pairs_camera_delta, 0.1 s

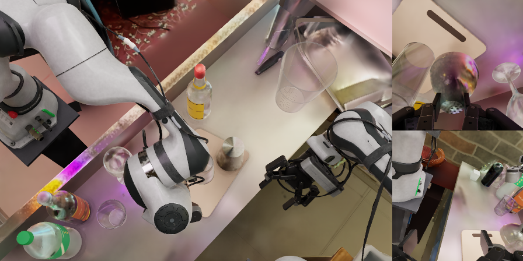R 203 182 1018, -69 66 30, -72 -66 -22, 90. L -72 124 1081, -7 -14 99, -98 22 -4, 36. Camera 1213, 0 -32 -95

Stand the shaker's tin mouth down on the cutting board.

R: position x=+0 y=+21 z=-26 rotation rx=+5.7 ry=-5.1 rz=-6.0 grip=-1 | L: position x=+10 y=+12 z=+4 rotation rx=-0.7 ry=+0.2 rz=+3.2 grip=-36
